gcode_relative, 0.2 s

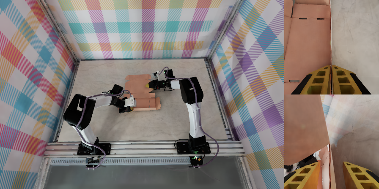R 437 -36 48, -3 98 -21, 40 -18 -90, 37. L 263 79 31, -1 -65 -76, -100 -1 2, 1. Camera -162 0 963, 50 0 -86, -1 -100 -1

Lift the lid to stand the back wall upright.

T1 G91 G1 X-10.4 Y-1.8 Z2.7 A0.5 B-6.2 C1.4 S31.0
T2 G91 G1 X0.0 Y0.0 Z0.0 A0.0 B0.0 C0.0 S0.0
